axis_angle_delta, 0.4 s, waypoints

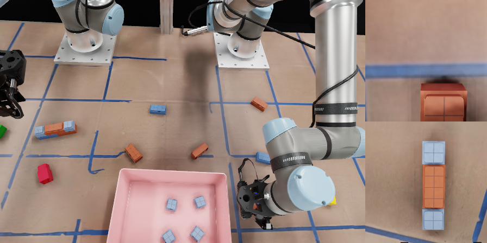R 468 -420 181, 0 0 -100, 97 24 0, 50. L 730 289 21, -1 0 -100, -100 2 1, 32. Camera 812 19 714, -49 6 -87, 2 100 6

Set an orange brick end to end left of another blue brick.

right position: 0.0 0.0 0.0; rotation: 0.05 -0.19 -0.98 0.1; gripper: 5.0
left position: 0.1 0.1 2.1; rotation: 0.06 -1.00 0.03 0.2; gripper: 0.0
